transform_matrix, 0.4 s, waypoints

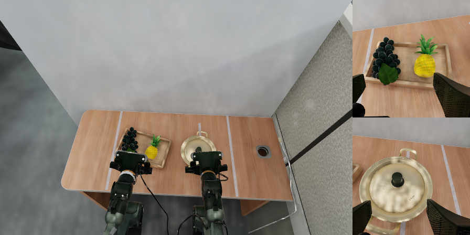R 207 -143 145, 72 4 -70, 10 -99 4, 72. L 198 152 150, 78 1 -62, -7 -99 -10, 92. Camera -151 -34 1033, 54 2 -84, 5 -100 1
right matrix: 0.691 0.099 0.716 0.207 0.097 -0.994 0.044 -0.143 0.716 0.039 -0.697 0.145; gripper: 0.072
left matrix: 0.618 -0.069 0.783 0.198 -0.122 -0.992 0.008 0.152 0.777 -0.101 -0.621 0.150; gripper: 0.092

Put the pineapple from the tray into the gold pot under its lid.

right matrix: 0.901 0.082 0.425 0.264 0.074 -0.997 0.034 -0.129 0.427 0.001 -0.904 0.139; gripper: 0.054
left matrix: 0.894 -0.206 0.398 0.250 -0.209 -0.977 -0.037 0.121 0.397 -0.050 -0.917 0.136; gripper: 0.086
